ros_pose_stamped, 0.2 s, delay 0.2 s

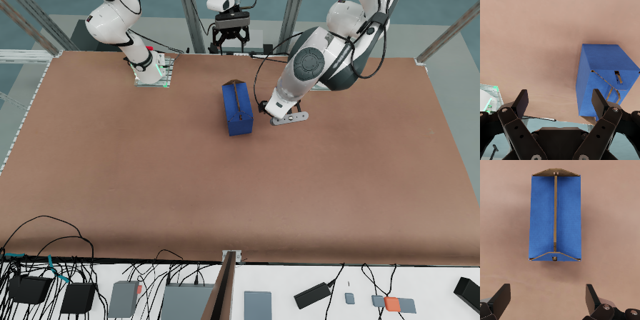R 137 -14 308, 25 5 -97, 18 -98 0, 88. L 396 169 271, -28 -3 -96, 20 -98 -3, 88. Camera 839 28 932, -32 0 -95, -2 100 1
right_pose: {position: {x: 0.1373, y: -0.0144, z: 0.3076}, orientation: {x: -0.988, y: -0.089, z: -0.128, w: 0.012}}
right_gripper: {position: 0.0882}
left_pose: {position: {x: 0.3963, y: 0.1690, z: 0.2709}, orientation: {x: 0.984, y: 0.100, z: -0.145, w: 0.001}}
left_gripper: {position: 0.0884}

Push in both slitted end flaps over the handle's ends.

right_pose: {position: {x: 0.1363, y: -0.0165, z: 0.3088}, orientation: {x: -0.988, y: -0.089, z: -0.129, w: 0.012}}
left_pose: {position: {x: 0.4038, y: 0.1934, z: 0.2842}, orientation: {x: 0.987, y: 0.088, z: -0.133, w: 0.011}}
left_gripper: {position: 0.0886}
